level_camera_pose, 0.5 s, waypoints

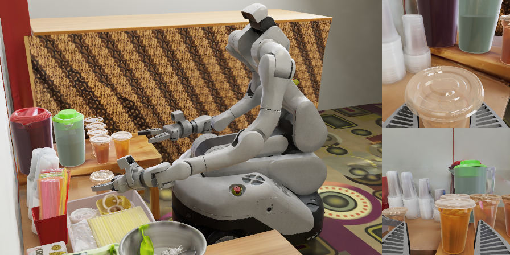R -215 749 1924, -85 0 -53, -53 0 85, 100. L -362 833 1609, -79 37 50, 53 0 85, 80. Base. Camera 908, 0 34 94, 100 0 0
R446687731415500447447500585100 L409708652421537550553500585080 B500500500

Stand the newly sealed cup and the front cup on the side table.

R444689736414495449449500586102 L409708652421537550553500584076
